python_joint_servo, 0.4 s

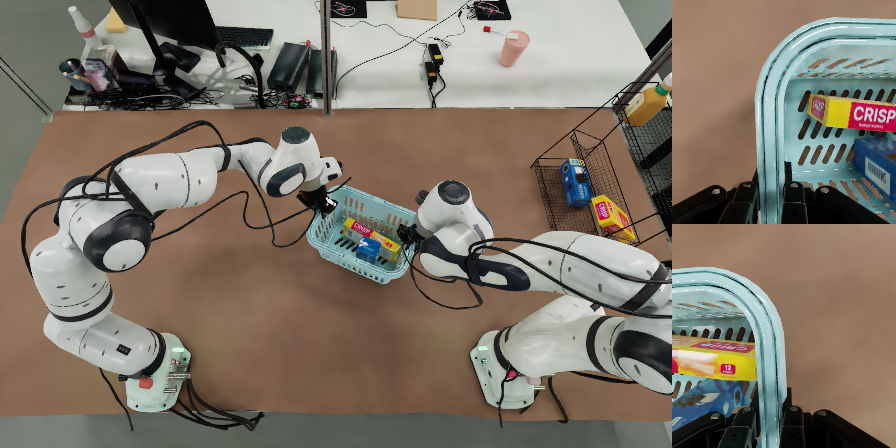R joints 32 -23 12 -157 10 140 64, 282 -248 184, 3 9 -100, -47 -88 -9, 19. L joints -23 23 -28 -107 1 130 -24, 405 27 176, -10 -14 -98, -42 -89 17, 19. Camera -157 -12 1258, 44 -1 -90, -1 -100 0
right.servo_j([0.553, -0.399, 0.212, -2.744, 0.172, 2.447, 1.114])
right.gripper.move(0.019)
left.servo_j([-0.409, 0.398, -0.484, -1.867, 0.025, 2.267, -0.416])
left.gripper.move(0.019)

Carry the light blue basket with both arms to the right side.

right.servo_j([0.558, -0.359, 0.201, -2.783, 0.185, 2.572, 1.074])
right.gripper.move(0.000)
left.servo_j([-0.435, 0.417, -0.452, -1.861, 0.080, 2.296, -0.475])
left.gripper.move(0.000)
